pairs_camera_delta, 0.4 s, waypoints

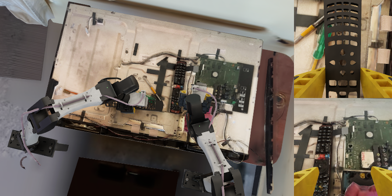R 206 -16 1372, 10 -58 81, 99 13 -3, 79. L -59 23 1410, 42 26 87, -11 97 -24, 49. Camera 1471, 0 -18 -98

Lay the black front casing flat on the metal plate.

R: position x=+0 y=+0 z=+0 grip=+1 | L: position x=+49 y=+59 z=+12 rotation rx=+3.0 ry=-0.5 rz=+5.3 grip=-11
